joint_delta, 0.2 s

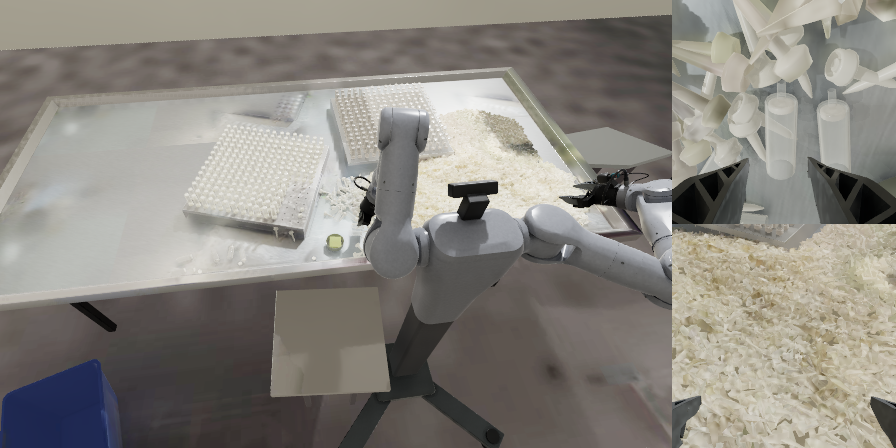R joints -5 40 -3 -98 60 10 62, 255 -508 202, 71 38 -59, 48 -88 1, 82. L joints 133 100 -100 -116 -79 17 -21, 343 196 42, 11 32 -94, -95 32 0, 29. Camera -447 395 1103, 59 -9 -80, -13 -99 1

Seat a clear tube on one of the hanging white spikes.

L521491501508507512509501
